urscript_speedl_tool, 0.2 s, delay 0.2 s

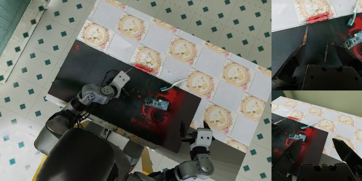R 234 690 -70, 4 60 80, 100 1 -6, 82. L -42 790 99, 49 80 34, 70 -13 -70, 82. Camera 840, 0 100 9, 100 0 0

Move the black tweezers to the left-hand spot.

speedl(in_tool([0.000, 0.000, 0.000, 0.00, 0.00, 0.00]), a=5) # right
rq_move(0) # right
speedl(in_tool([-0.022, 0.039, -0.006, 0.05, -0.11, 0.23]), a=5) # left
rq_move(0) # left
